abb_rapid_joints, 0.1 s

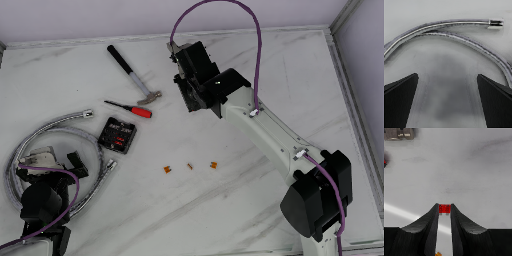R joints 29 128 114 -43 3 6, 470 -47 93, 50 22 -84, 39 -92 -1, 18. L joints -6 91 11 64 -19 -1, 346 329 46, 94 23 -26, 22 -97 -8, 84. Camera 142 -10 763, 34 -4 -94, -8 -100 1
T_ROB_R: MoveAbsJ [29.1,127.6,113.5,-42.7,3.2,5.8], vmax, fine, tool0;
T_ROB_R: g_MoveTo 17.7;
T_ROB_L: MoveAbsJ [-5.6,90.7,11.1,63.7,-18.8,-0.8], vmax, fine, tool0;
T_ROB_L: g_MoveTo 84.2;

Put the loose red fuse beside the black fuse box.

T_ROB_R: MoveAbsJ [33.4,129.0,118.5,-45.8,4.0,8.3], vmax, fine, tool0;
T_ROB_R: g_MoveTo 10.6;
